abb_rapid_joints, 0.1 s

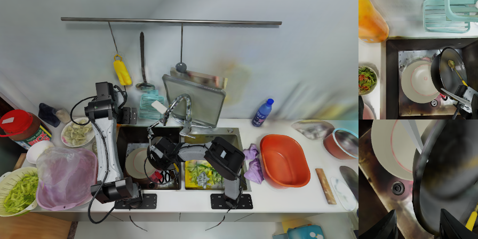R joints 58 107 57 -14 -8 6, 196 124 201, 11 44 -89, 82 -55 -17, 41. L joints 12 77 99 -83 7 11, 282 273 509, 50 -1 -87, -1 -100 0, 98. Camera -185 41 1178, 56 -2 -83, 0 -100 2
T_ROB_R: MoveAbsJ [57.6,107.1,57.1,-14.4,-8.2,5.9], vmax, fine, tool0;
T_ROB_R: g_MoveTo 40.9;
T_ROB_L: MoveAbsJ [12.3,77.2,99.5,-82.9,6.5,11.1], vmax, fine, tool0;
T_ROB_L: g_MoveTo 98.2;

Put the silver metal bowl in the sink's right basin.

T_ROB_R: MoveAbsJ [57.7,107.4,57.4,-14.1,-8.4,6.2], vmax, fine, tool0;
T_ROB_R: g_MoveTo 40.4;
